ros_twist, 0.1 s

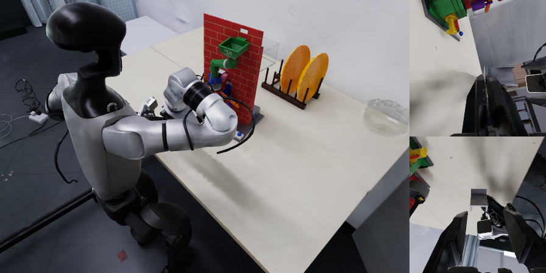R 197 -7 139, 17 46 -87, -98 2 -18, 41. L 210 40 83, 68 -73 -4, -21 -24 95, 2. Camera -118 -534 683, 44 54 -72, 77 -64 0

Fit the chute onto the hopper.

right_twist: {linear: {x: 0.000, y: 0.000, z: 0.000}, angular: {x: 0.00, y: 0.00, z: 0.00}}
right_gripper: {position: 0.041}
left_twist: {linear: {x: 0.000, y: 0.000, z: 0.000}, angular: {x: 0.00, y: 0.00, z: 0.00}}
left_gripper: {position: 0.000}
